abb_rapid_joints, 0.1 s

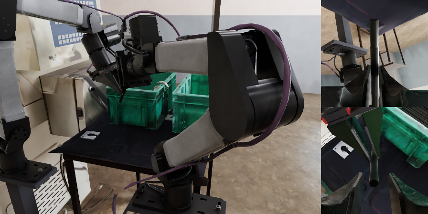R joints 44 44 34 -10 0 0, 218 -24 221, 69 65 -33, 68 -73 -1, 32. L joints -22 93 80 -68 24 -79, 254 17 186, -1 -43 -90, 82 -53 24, 10. Camera -418 -317 424, 89 27 -37, 29 -96 -1
T_ROB_R: MoveAbsJ [43.6,43.5,34.4,-9.9,0.2,0.3], vmax, fine, tool0;
T_ROB_R: g_MoveTo 31.5;
T_ROB_L: MoveAbsJ [-22.0,93.4,80.2,-67.6,23.8,-78.9], vmax, fine, tool0;
T_ROB_L: g_MoveTo 10.1;

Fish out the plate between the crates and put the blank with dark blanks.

T_ROB_R: MoveAbsJ [44.6,36.9,21.5,11.2,1.6,0.3], vmax, fine, tool0;
T_ROB_R: g_MoveTo 31.9;
T_ROB_L: MoveAbsJ [-22.0,93.4,80.3,-67.6,23.8,-78.8], vmax, fine, tool0;
T_ROB_L: g_MoveTo 0.0;
